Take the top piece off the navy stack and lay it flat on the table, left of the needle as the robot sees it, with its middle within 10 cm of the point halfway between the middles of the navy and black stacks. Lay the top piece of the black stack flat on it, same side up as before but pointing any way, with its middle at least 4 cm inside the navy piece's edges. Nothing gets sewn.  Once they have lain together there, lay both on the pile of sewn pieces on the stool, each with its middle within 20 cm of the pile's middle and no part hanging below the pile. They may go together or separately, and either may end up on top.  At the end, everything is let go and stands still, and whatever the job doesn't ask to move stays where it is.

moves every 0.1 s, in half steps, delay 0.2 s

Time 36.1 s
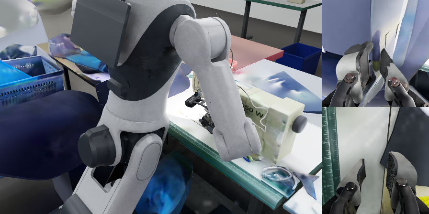C530 R551683523487586549572474565028e552618414 L478654636494598518578516439008e412567599

L422494490504484505492
L419498488502484504492
L418498485501484506492
L424498487502484504492
L427500484503482502492
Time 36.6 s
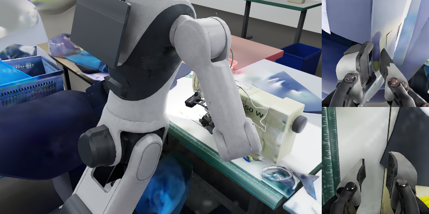C530 R551683523487586549572474565028e552618414 L460652634490598519586518452008e411538598

L427500484503482502492
L431502482502482501492
L430504479502480501492
L430504479502482501492
L431506478502482501492
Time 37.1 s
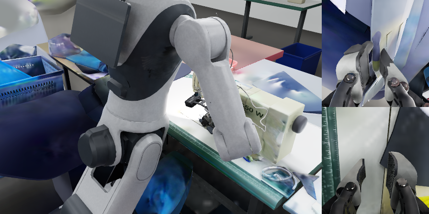C530 R551683523487586549572474565028e552618414 L441652631485597519593520468008e411527593

L430506476500480503492
L431508475500480503492
L433508476502480501492
L432510473502478501492
L434510474502478501492
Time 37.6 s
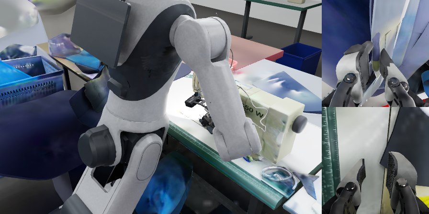C530 R551683523487586549572474565028e552618414 L424654626481596518596522486008e410522589

L434512474502480501492
L430512476500478503492e504496501
L431512475500478503492e505498504
L430516474500480503492
L430518469500480503492
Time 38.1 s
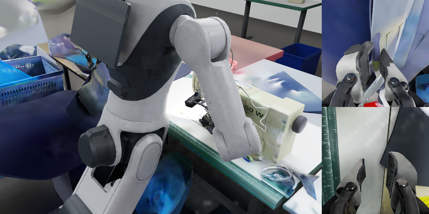C530 R551683523487586549572474565028e552618414 L407657620477596515597523505008e409520588

L432520470500480503492
L435522470500480503492
L435526470502480501492
L436526468500480500492
L436526468499480502492
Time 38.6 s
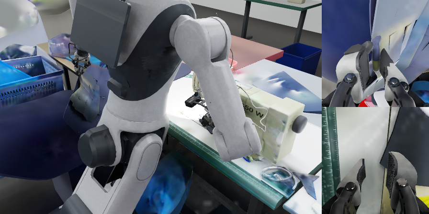C530 R551683523487586549572474565028e552618414 L391661613473596512594524523008e409523589

L438528470500480503492
L440530466500482503492
L440530466502482501492
L438532465502482501492
L438530465499484502492
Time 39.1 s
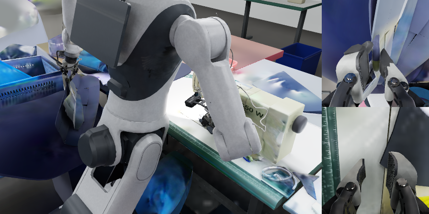C530 R551683523487586549572474565028e552618414 L376668606471595508589524540008e407530591

L440532464499486502492
L440532464500486503492
L441532462500486503492
L441532462499486502492
L439534461499488502492
